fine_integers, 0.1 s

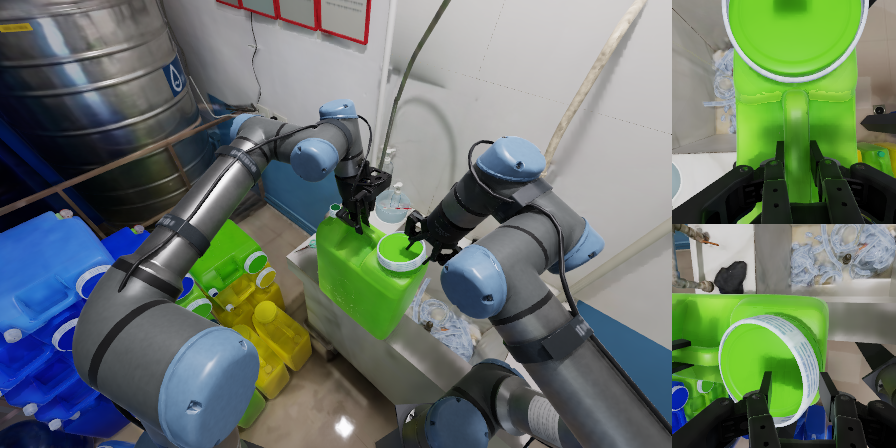R 315 -255 413, 18 17 -97, -69 -67 -25, 44. L 433 -140 375, -19 -22 -96, -69 72 -3, 23. Camera -56 -39 939, 66 -4 -75, -5 -100 1
31548,-25475,41251,-26754,11304,-1460,4384,43275,-14016,37530,10587,-26672,2010,2326

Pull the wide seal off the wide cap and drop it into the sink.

31136,-25960,41097,-27752,11714,-835,1460,43286,-14007,37529,10587,-26667,2028,21
